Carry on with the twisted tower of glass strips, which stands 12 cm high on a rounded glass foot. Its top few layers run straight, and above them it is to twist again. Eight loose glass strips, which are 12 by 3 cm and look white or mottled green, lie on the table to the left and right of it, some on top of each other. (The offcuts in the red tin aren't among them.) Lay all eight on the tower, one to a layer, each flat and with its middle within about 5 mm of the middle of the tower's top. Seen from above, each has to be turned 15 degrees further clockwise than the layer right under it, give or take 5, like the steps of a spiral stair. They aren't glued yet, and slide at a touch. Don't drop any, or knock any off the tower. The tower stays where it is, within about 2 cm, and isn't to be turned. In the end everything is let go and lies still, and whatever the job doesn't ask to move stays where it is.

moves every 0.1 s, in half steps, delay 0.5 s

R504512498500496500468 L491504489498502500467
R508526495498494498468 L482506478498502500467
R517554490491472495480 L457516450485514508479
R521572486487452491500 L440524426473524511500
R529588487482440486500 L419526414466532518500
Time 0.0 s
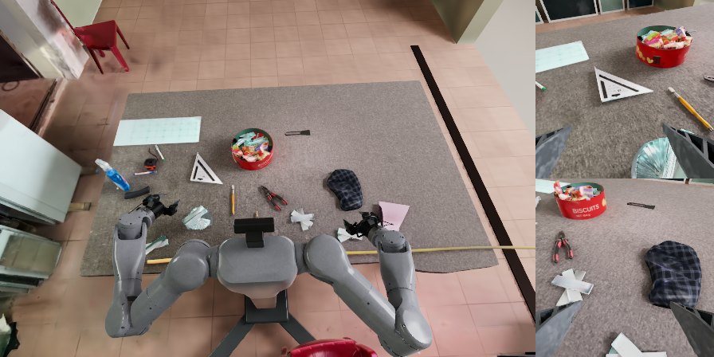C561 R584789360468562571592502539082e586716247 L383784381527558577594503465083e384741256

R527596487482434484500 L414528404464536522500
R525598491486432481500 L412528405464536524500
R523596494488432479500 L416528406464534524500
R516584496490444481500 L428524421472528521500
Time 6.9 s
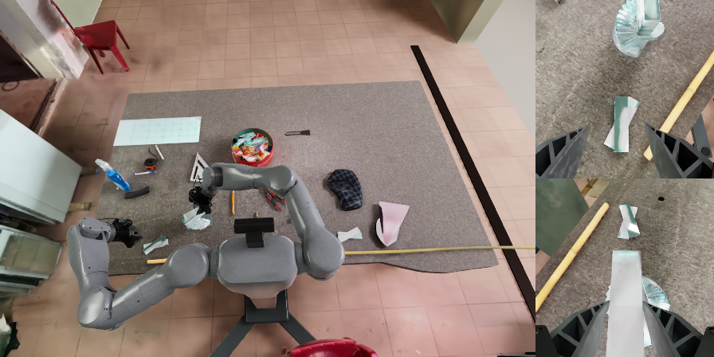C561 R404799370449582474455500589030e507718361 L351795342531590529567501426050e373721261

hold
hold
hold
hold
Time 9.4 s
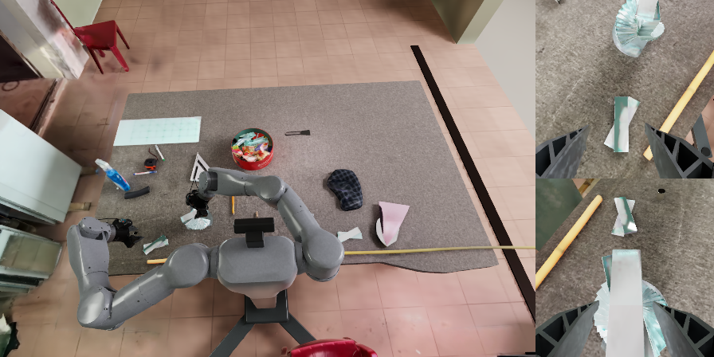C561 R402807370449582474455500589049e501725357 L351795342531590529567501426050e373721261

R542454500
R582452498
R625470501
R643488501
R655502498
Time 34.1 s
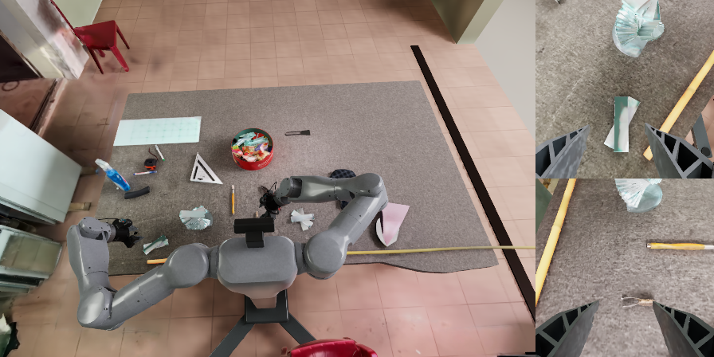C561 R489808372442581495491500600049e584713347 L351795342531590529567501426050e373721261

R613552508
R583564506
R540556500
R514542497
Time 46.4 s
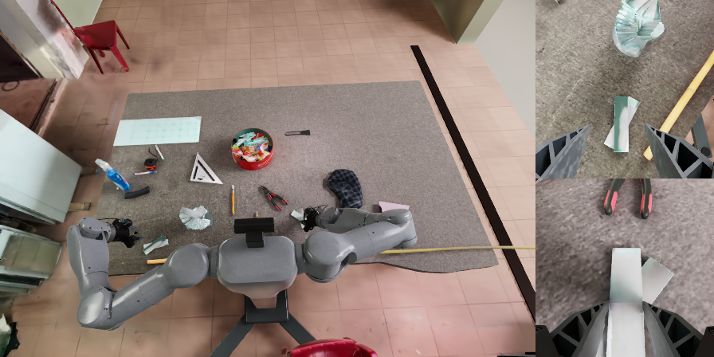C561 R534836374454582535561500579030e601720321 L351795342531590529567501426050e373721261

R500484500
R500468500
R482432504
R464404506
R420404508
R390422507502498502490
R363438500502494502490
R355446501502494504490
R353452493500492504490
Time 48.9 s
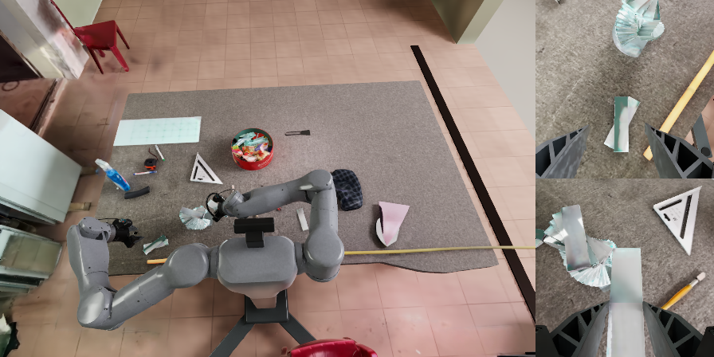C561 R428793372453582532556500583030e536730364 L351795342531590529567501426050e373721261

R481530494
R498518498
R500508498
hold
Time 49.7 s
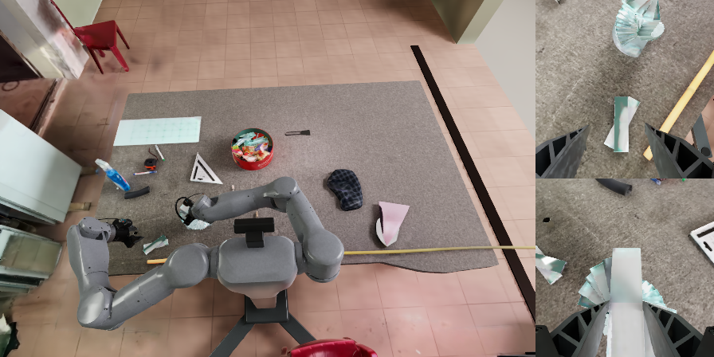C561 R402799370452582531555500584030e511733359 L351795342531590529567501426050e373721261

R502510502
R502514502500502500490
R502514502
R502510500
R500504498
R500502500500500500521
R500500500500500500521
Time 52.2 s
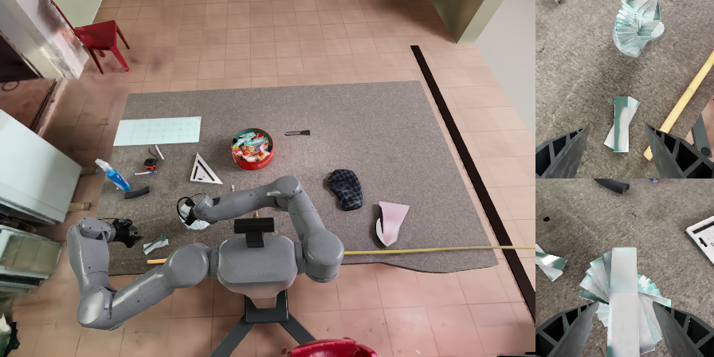C561 R410795369453583532557500582049e519733361 L351795342531590529567501426050e373721261

R653532506500526500500
R655542506500526498500
R653546504498526498500
R653550502498528498500
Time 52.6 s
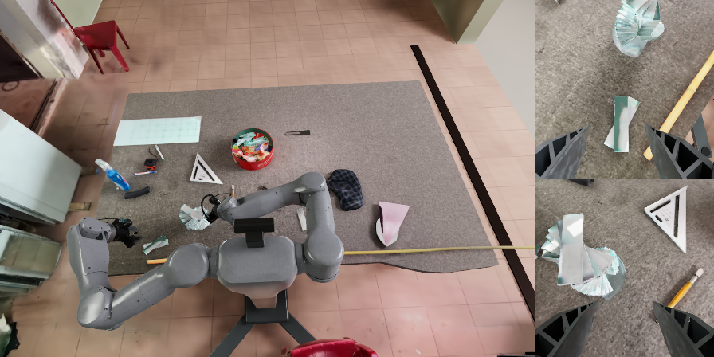C561 R439794371459582540570500572049e542733362 L351795342531590529567501426050e373721261

R653550502498528498500
R655550502498528498500
R655548504498528498500
R657548502498528498500
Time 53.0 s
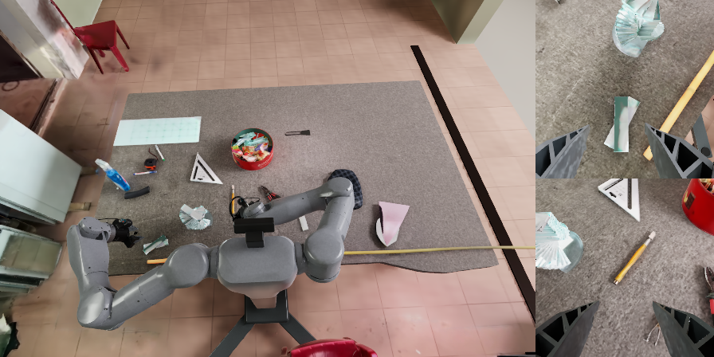C561 R468801372466581547581500558049e566733355 L351795342531590529567501426050e373721261

R657548502498528496500
R655550500498528496500
R651552503500526498500
R619560502500518498500
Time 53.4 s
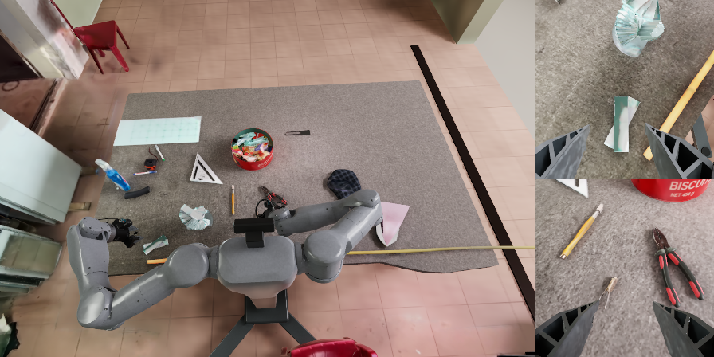C561 R496810373474581553590501543049e586730340 L351795342531590529567501426050e373721261

R590568499498512496500
R544556497
R518542498
R498520498
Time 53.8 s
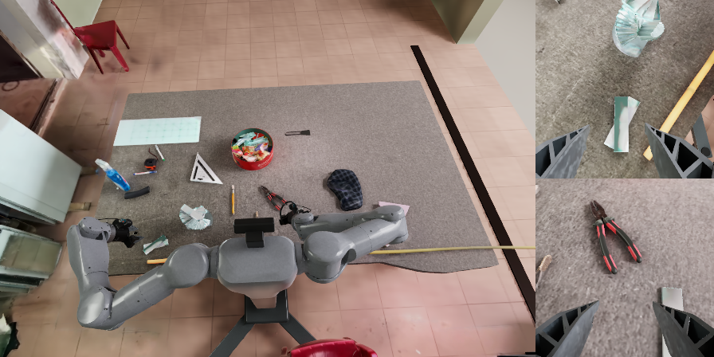C561 R524819374483581556596501527049e598725325 L351795342531590529567501426050e373721261

R498508498
hold
hold
hold
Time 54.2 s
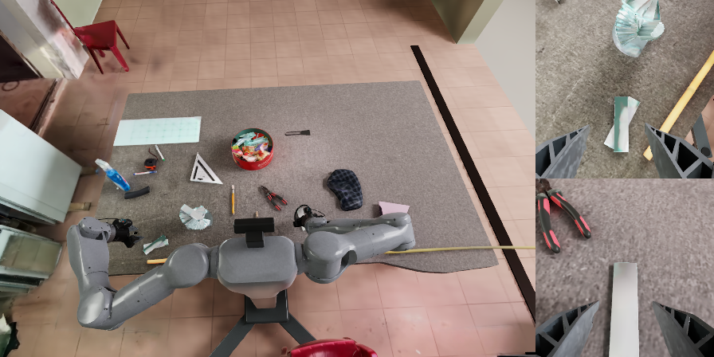C561 R536830374488582556598500522049e600725320 L351795342531590529567501426050e373721261

R500512500
R500524498
R500528496
R498526496
R498518498
R500510498
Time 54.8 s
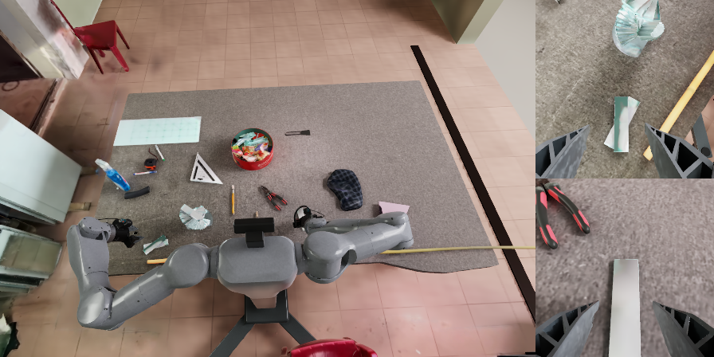C561 R535831374488582556598500522049e599726322 L351795342531590529567501426050e373721261

R500504500500500500460
R500502500500500500460
R500500500500500500464
R500500500500500500471
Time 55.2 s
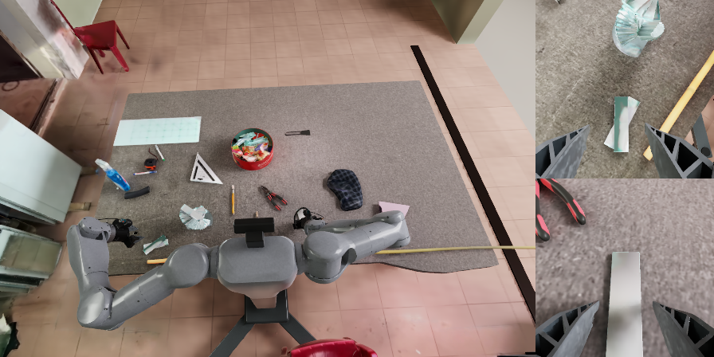C561 R535836374488582556598500522049e598728323 L351795342531590529567501426050e373721261

R500500500500500500471
R500500500500500500471
hold
hold
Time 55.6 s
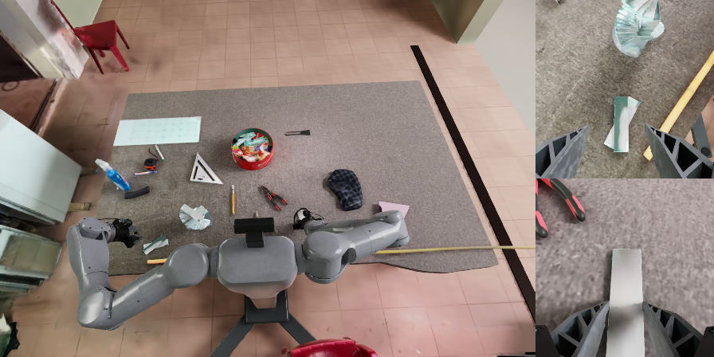C561 R535837374488582556598500522030e598729324 L351795342531590529567501426050e373721261

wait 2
R500484500
R500468500
R484432504
R466404505502498500490
R420404508504492502490
R388420507504490504490
R360436502502484504490
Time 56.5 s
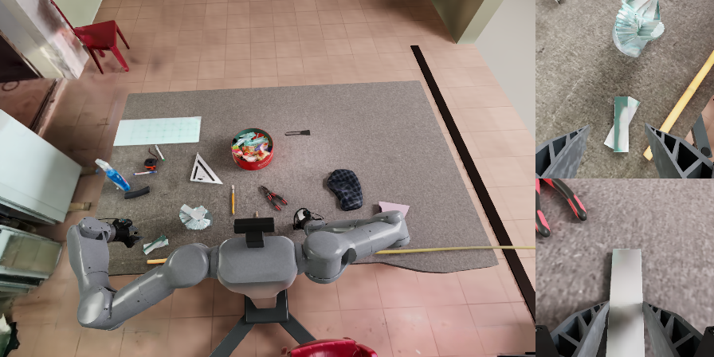C561 R535835373487583555597500522030e598727323 L351795342531590529567501426050e373721261

R353446501502480504490
R349448499502480504490
R349448499502480504490
R347446498502480504490
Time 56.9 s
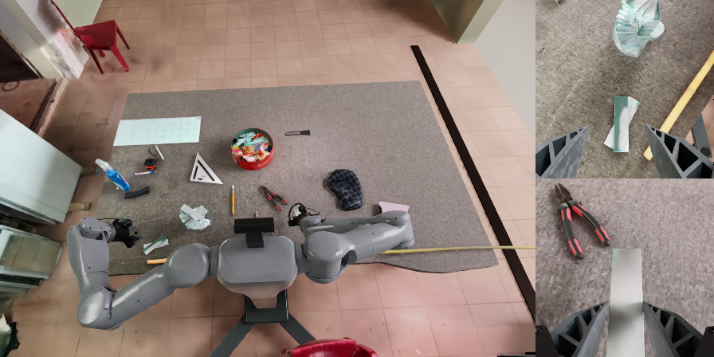C561 R523819373487583555597499525030e597726325 L351795342531590529567501426050e373721261

R351448499502480504490
R349448499502480504490
R353448499502482504490
R351448497502482504490e372488561 L502510500498500500500
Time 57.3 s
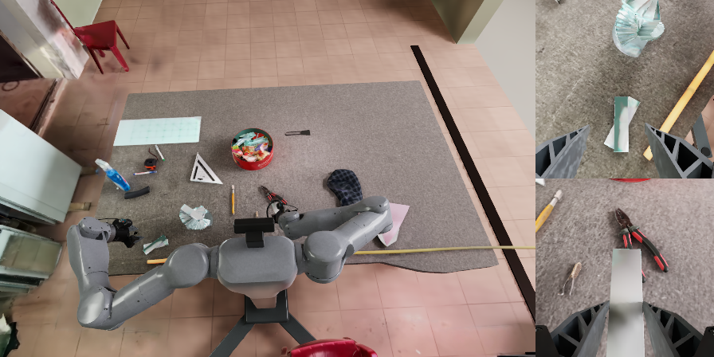C561 R497810372481583553593499535030e584732341 L351795342531590529567501426050e373721261

R353448497502482502490e369474554 L502520502496500502500
R351450501504482502490 L502546504489500511500
R351458499504482502490 L502564504484502518500
R351472495502482502490 L508580501478504522500e487506531
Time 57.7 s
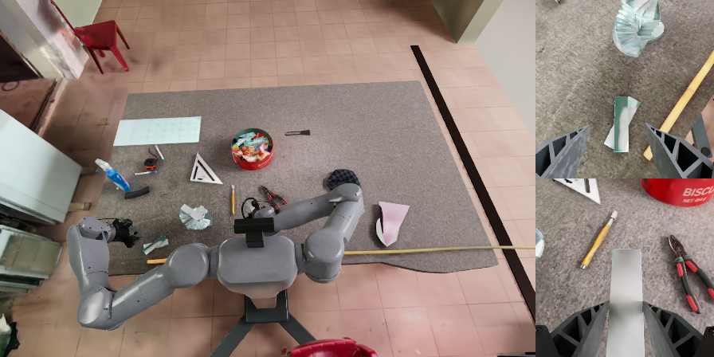C561 R470801372474583550589500546030e562736355 L351795342531590529567501426050e373721262

R351478493502482504490e374466503 L508586501476502525500e484506542
R353484493502484502490e375464493 L511584507478502524500
R357484499504486500490 L507584505476502525500
R383504494502490502490 L506572501478502520500
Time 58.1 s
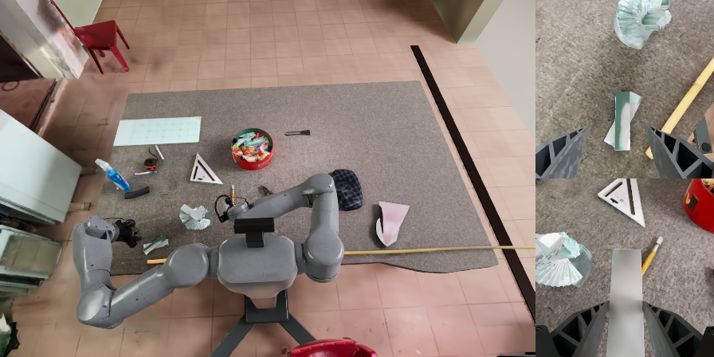C561 R442794371469583547583499556030e538733363 L350803342525594523567501426050e372721264

R407518494 L502558500484504516500
R453532493 L498538498491502509500
R481530494 L496524496494502505500
R498518498 L496512500
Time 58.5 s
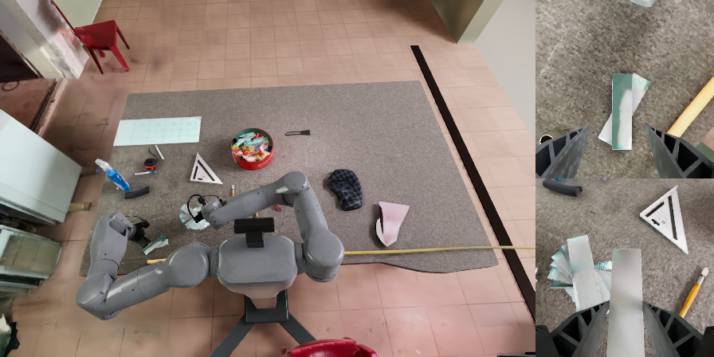C561 R414792371464582544576499565030e516730361 L351821343507599508568501427050e369719273

R500506500
hold
hold
hold
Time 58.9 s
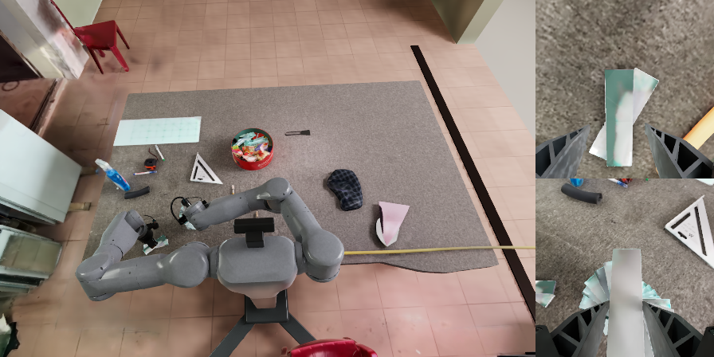C561 R402796370462582543575500566030e504731357 L352830342500600500567500426050e366716284

hold
hold
hold
hold
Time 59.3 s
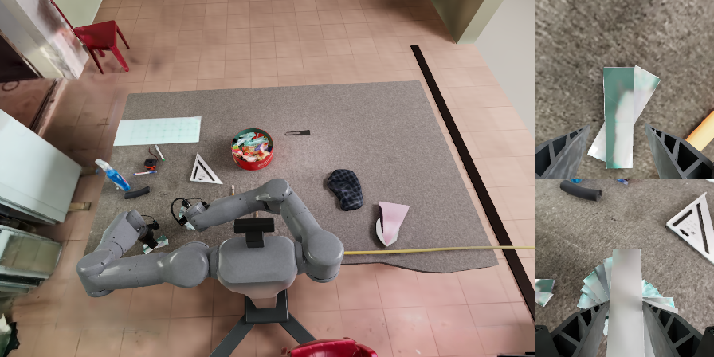C561 R402797370462582543575500566030e503731357 L351830342500600500567500426050e366715287

R500506500 L502510498
R502512502 L502522498
R502514500 L501526494500502500500
R502512502 L499526492
R502508502 L499518490
R502506500e501518494 L497508492
R500502500500500498521e502516496 L499504494498500500460
R502502498496502498521 L500502496498500500460
R500500500498500500518 L500502496500500500464
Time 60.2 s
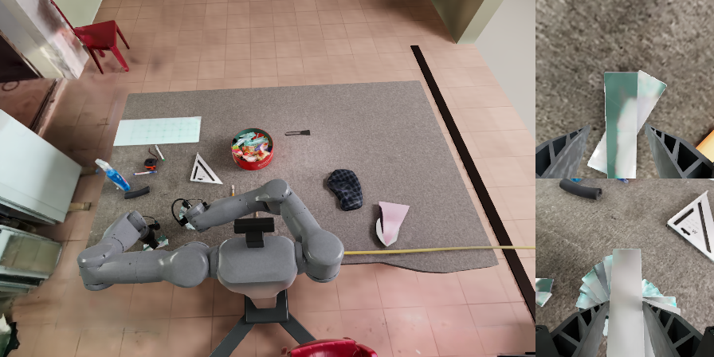C561 R402799370462582543575500566030e503732356 L352835343500600502567501426050e365713292

L500502496500500500471
L500502496500500500471
L502502498500500500471
L502502498
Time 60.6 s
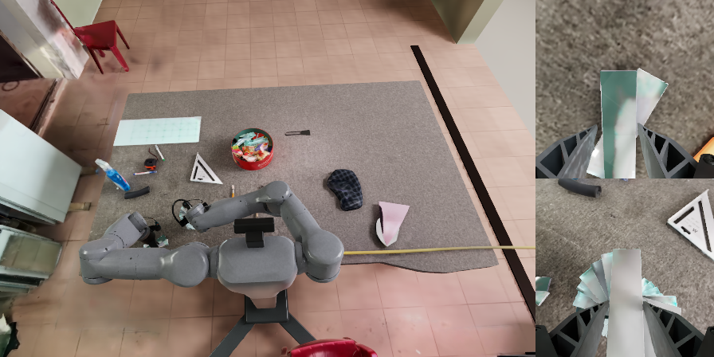C561 R402800370462582543575500566047e504734356 L352836343500600500567500425030e365711294

hold
hold
hold
hold
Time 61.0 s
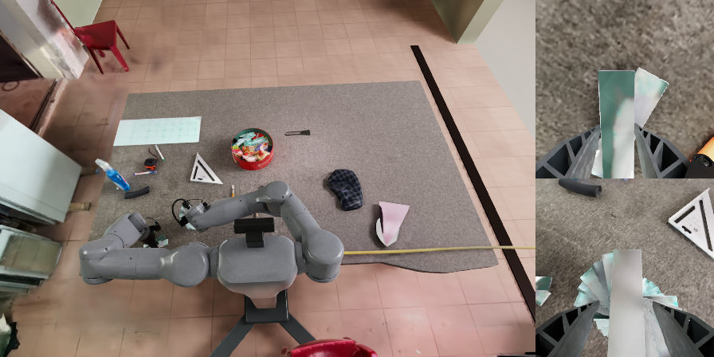C561 R402800370462582543575500567049e504734356 L352836343500600501566501425030e366713292

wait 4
R500488500 L502484496
R500476500 L502468496
R522462504 L511428513504510496490e512546406
R547452507 L518396520504524498490
R576464514 L529382531506550497490
R592480517 L543384530504576498490
R604494517 L552388533502586500490
R606496517 L560392536502586500490
R606496517 L575410547502586500490
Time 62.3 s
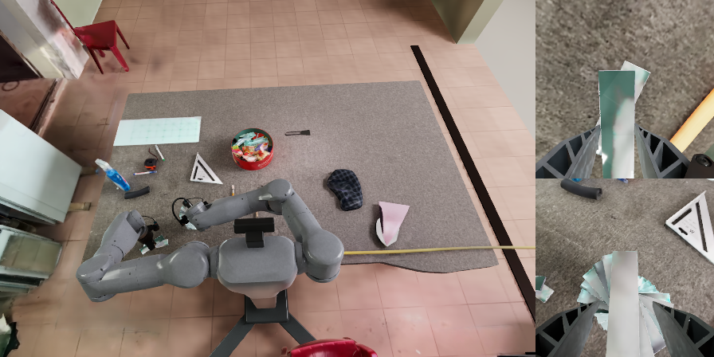C561 R407794370462582542574500567049e509733358 L352823342499600498558499419030e367717281

R606498517 L588428553504586500490
R606498515 L601454562502588500490
R608498515e602466498 L609474563502588500490
R606498515e601464490 L611486563500588500490
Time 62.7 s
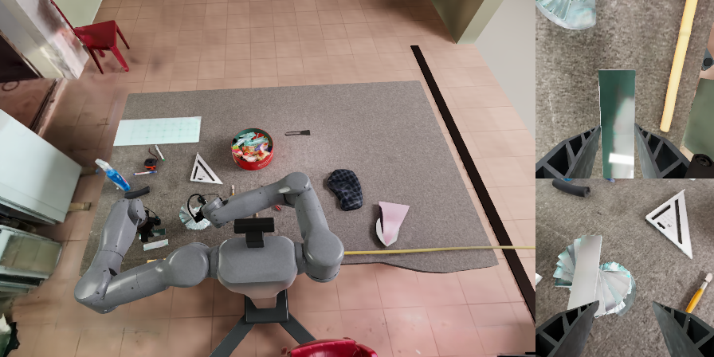C561 R425791371461582542574501567049e526731363 L363801347501600499503499400030e368718275

R604496517 L609492561500588502490
R590496513 L592510551500566502490
R578498512 L576526538500546502490
R553498509 L540534518498524502490
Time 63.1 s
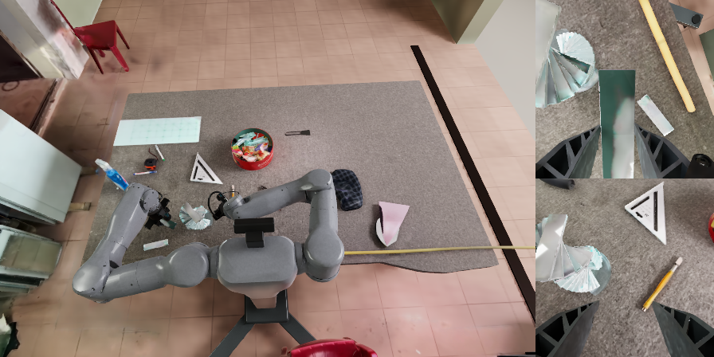C561 R445790373461582542574501567049e546728364 L382791359501600500444500417030e366714284

R535500506 L515532505498508500490
R516500502 L500520500
R506502501 L500506500
hold
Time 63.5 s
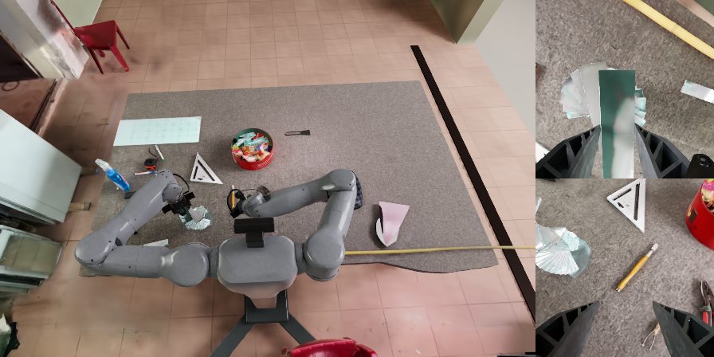C561 R462789375461582542574500567049e562723360 L401792369501600501412501452030e366708300

hold
hold
L500506498
L500512496
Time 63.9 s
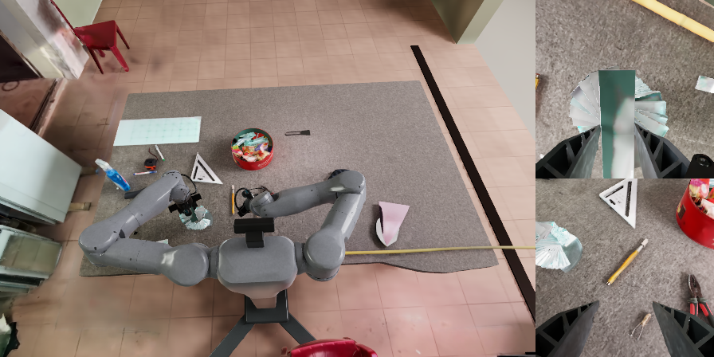C561 R466789376462582543575500566049e568722358 L403796370501600500411501455030e367706306

L501514494
L502512496
L502508498
L502504498
L500502500500500502520e503488506
L500500500500500502520e503488506
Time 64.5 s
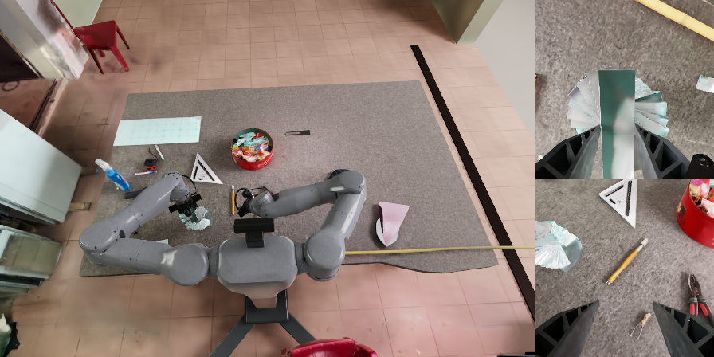C561 R466789376462582543575500567049e568722358 L402798369501600500411500455030e367707306

L500496502500500500517
hold
hold
hold
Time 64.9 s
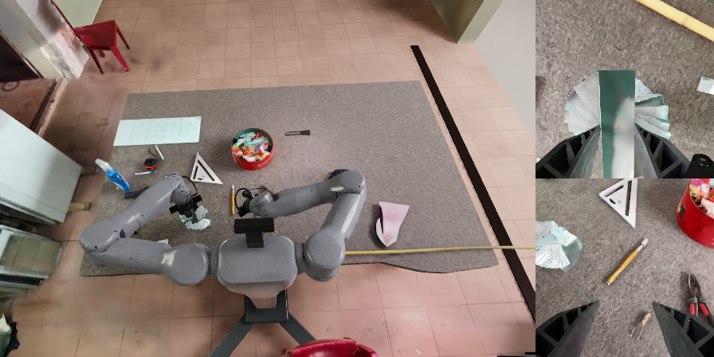C561 R466789376462582543575500567049e568721358 L403800369500600499411500454031e367706306

hold
hold
hold
hold
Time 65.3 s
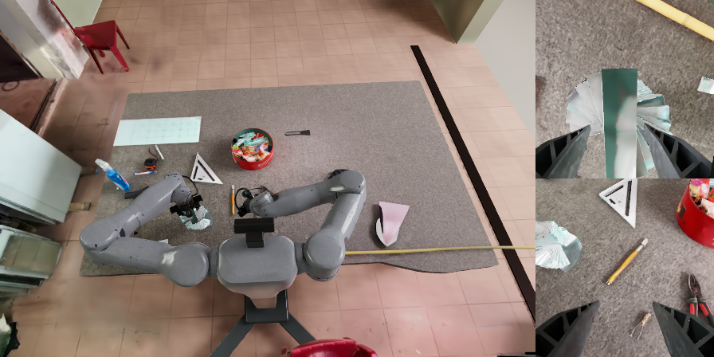C561 R466789376462582543575500567049e568721358 L403799369500600500411500455049e367705307

hold
L500486500
L500472500
L466462483502490500500
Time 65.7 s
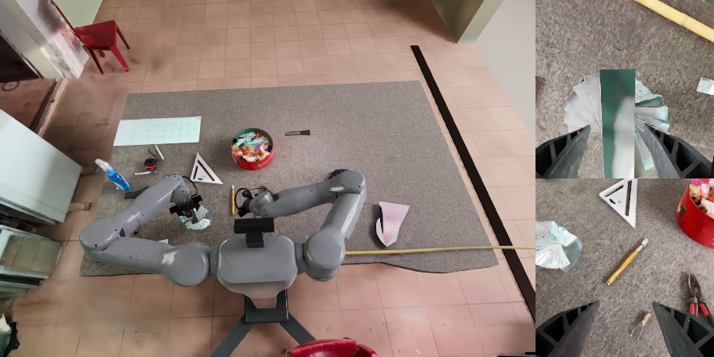C561 R466789376462582543575500567049e568721358 L403799369500600499411500454049e367705306

L434460467502478500500
L407478451502456500500
L394492445502442500500
L385502437502434498500
L385504439502432498500
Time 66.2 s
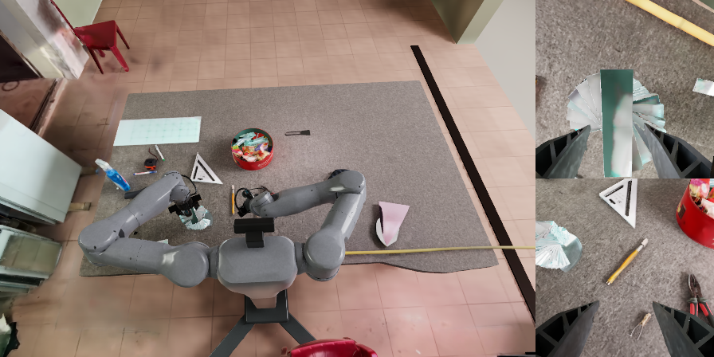C561 R466789376462582543575500567049e568721358 L400795368500600499412499453049e366707301

L387522439502432500500
L389538441502434500500
L408572449500434498500e507494471
L427598457500434500500e498482496
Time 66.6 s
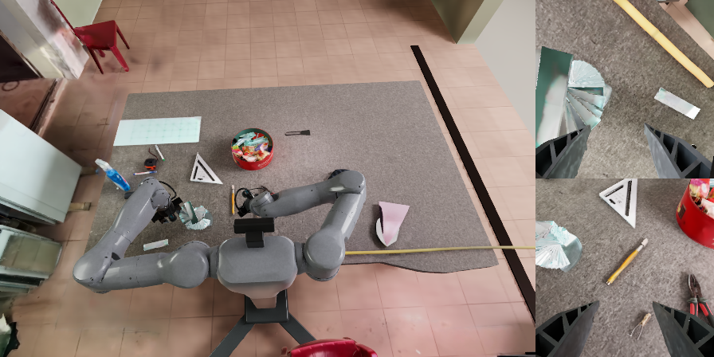C561 R466789376462582543575500567049e568721358 L379792357500600499435499424049e367716283

L454618465494438501500
L480626478494438501500
L491608489496458500500
L495590490496478502500
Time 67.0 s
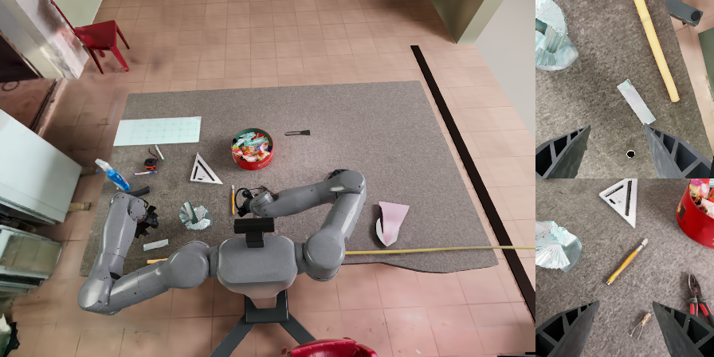C561 R466789376462582543575500567049e568721358 L358800347501600502478502403049e369721272

L495558494496490502500
L495536494
L496516500
L498504498
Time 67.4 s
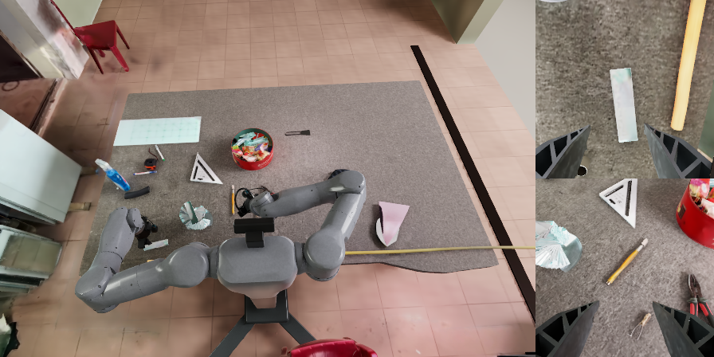C561 R466789376462582543575500567049e568721358 L353823343501600501519501402049e367718278

hold
hold
hold
hold
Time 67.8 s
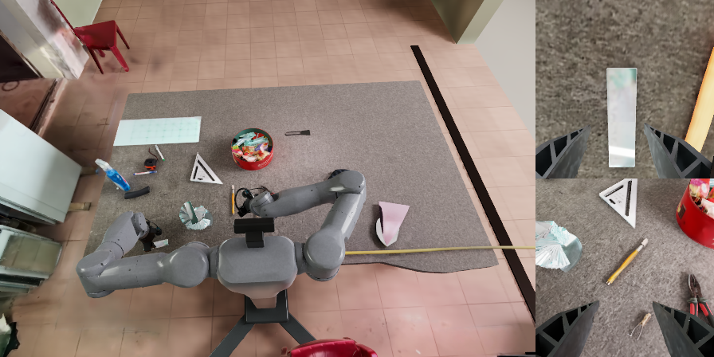C561 R466789376462582543575500567049e568721358 L352832342500600500524500403049e366715286

L504512498
L504524496
L499528492
L497524492
L497516494
L498510496
L498504498500502500460
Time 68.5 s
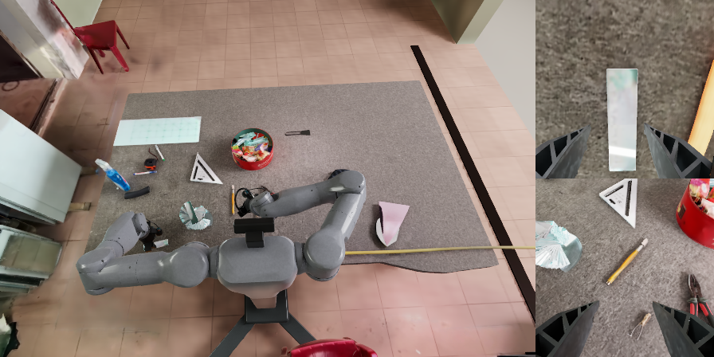C561 R466789376462582543575500567049e568721358 L353834343500600501524501403049e366714289

L498502498500502500460
L498500498500500500464
L498500498500500500471
L500500498500500500471
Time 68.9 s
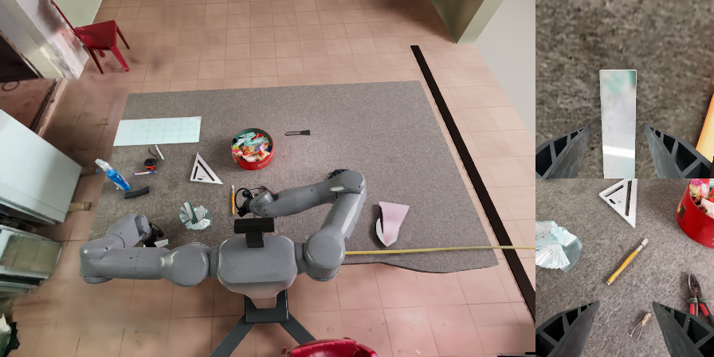C561 R466789376462582543575500567049e568721358 L353837342500600500524500403049e365711295

L500500498500500500471
hold
hold
hold
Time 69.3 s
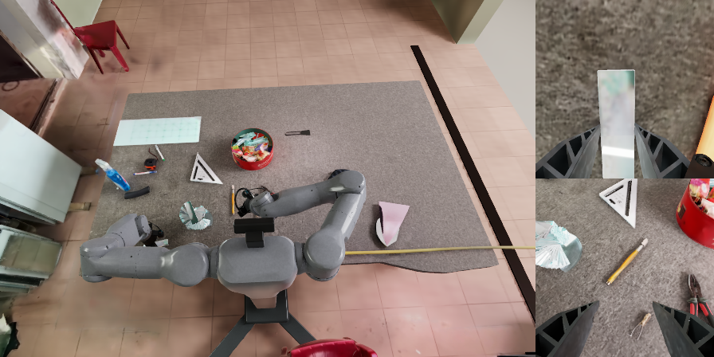C561 R466789376462582543575500567049e568721358 L353837342500600500523500403030e365711296

hold
L500486500
L500470500
L507432513504506500490
L514402519506514497490
L530382533508540495490
L538376534506568499490
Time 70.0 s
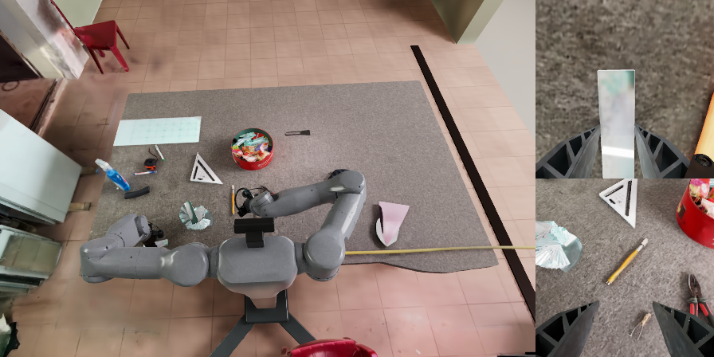C561 R466789376462582543575500567049e568721358 L352836340500600499522499402030e366713291

L548378535504578500490
L554382537504578500490
L571400547504578500490
L588416555504578500490
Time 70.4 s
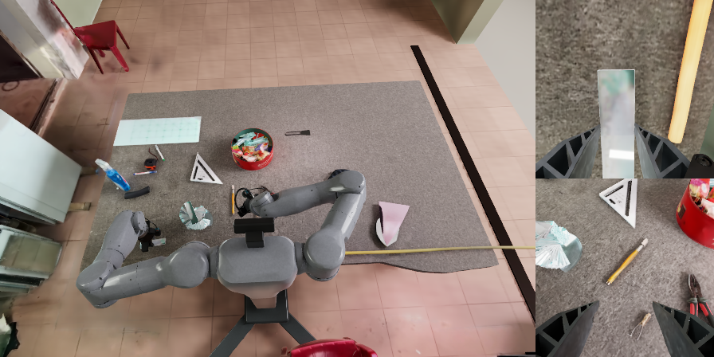C561 R466789376462582543575500567049e568721358 L355819342500600498506498400030e368719277

L603446566502580502490
L612470571502582502490
L620486568500582500490
L615492565500580500490
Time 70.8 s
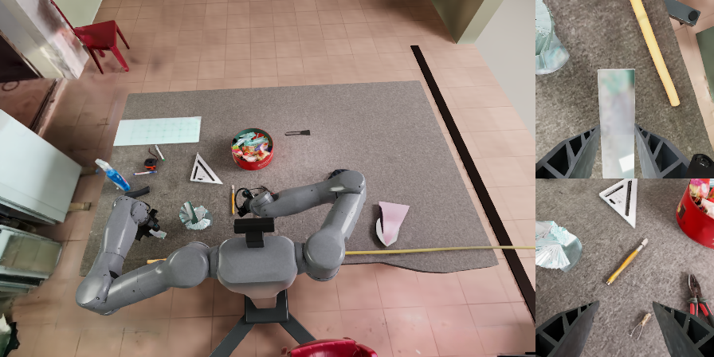C561 R466789376462582543575500567049e568721358 L366797348501600499452500412030e368719275

L594510553500558500490
L572528539498536502490
L536534516498516502490
L512532503498506500490
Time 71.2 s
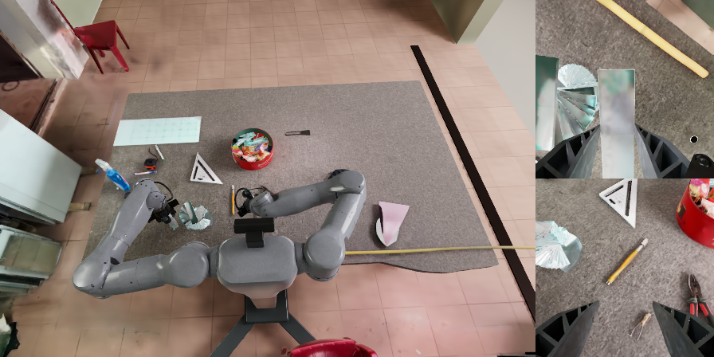C561 R466789376462582543575500567049e568721358 L388789361501600500412501452030e366713288

L502520498
L502508500
hold
hold
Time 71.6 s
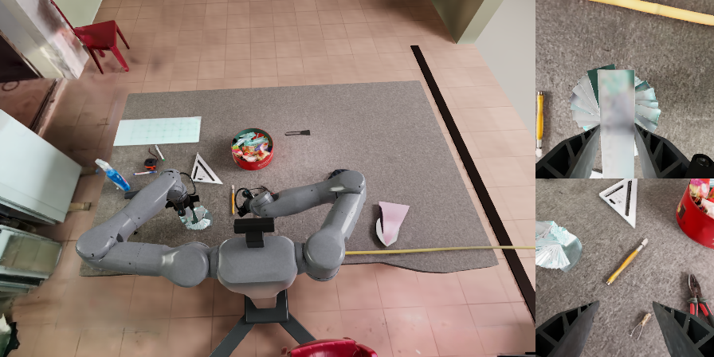C561 R466789376462582543575500567049e568721358 L403793370500600501402500480030e366706303

hold
L500506500
L500512500
L500516498
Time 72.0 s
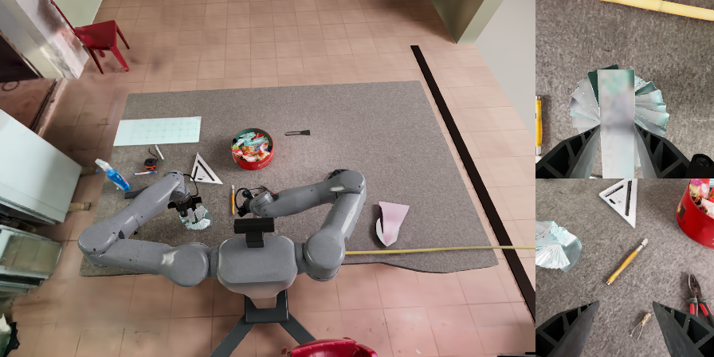C561 R466789376462582543575500567049e568721358 L403795370500600500402500480030e367706305

L500514498
L500510498
L500506498
L500502500500500500520
L502500500500500500520e500490504
L502500500500500500517e500490504
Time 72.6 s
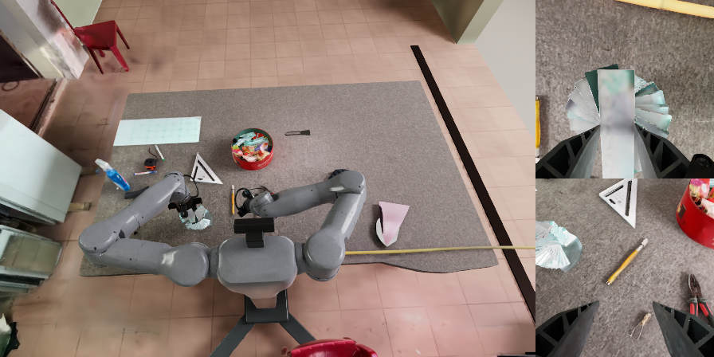C561 R466789376462582543575500567049e568721358 L402798370500600500402500480030e367706305

hold
hold
hold
hold
